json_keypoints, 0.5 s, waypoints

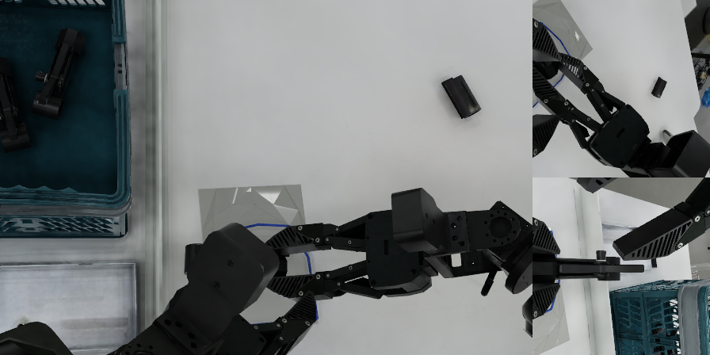R 405 -8 88, 2 78 -62, 99 -9 -8, 30. L 376 9 175, 41 -66 -63, -69 -68 26, 55. Camera 295 193 846, 26 -25 -93, -6 -97 24
{"right": {"points": [402.2, -101.5, 162.8, 380.2, -5.2, 90.2, 429.7, -9.9, 86.2]}, "left": {"points": [326.3, 88.1, 250.7, 350.1, -16.2, 184.5, 401.8, 35.0, 165.3]}}

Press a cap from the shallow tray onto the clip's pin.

{"right": {"points": [402.6, -101.5, 162.9, 395.2, -6.6, 89.1, 415.0, -8.5, 87.5]}, "left": {"points": [407.6, 98.3, 261.3, 368.6, 35.8, 159.2, 443.7, 44.0, 153.6]}}
